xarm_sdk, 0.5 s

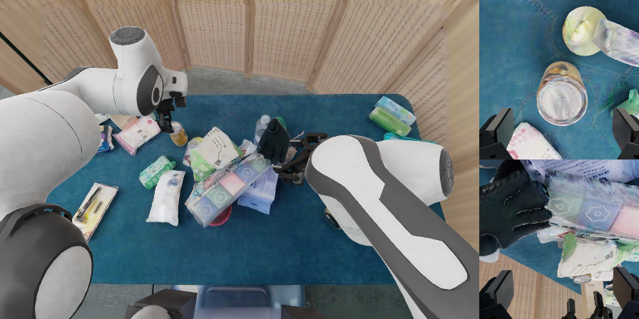R 489 -72 277, 32 57 -76, -88 48 0, 75. L 625 289 157, 0 0 -100, -98 -19 0, 75. Camera 244 12 848, 36 5 -93, 12 -99 -1
right.set_servo_cartesian([489.3, -71.5, 276.6, -179.8, 40.8, -118.8])
right.set_gripper_position(747)
left.set_servo_cartesian([625.0, 289.2, 156.8, 179.8, 0.1, -79.0])
left.set_gripper_position(749)

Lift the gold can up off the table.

right.set_servo_cartesian([502.4, -16.7, 279.3, -179.6, 47.7, -118.6])
left.set_servo_cartesian([623.7, 291.1, 158.8, 179.8, -0.2, -79.0])
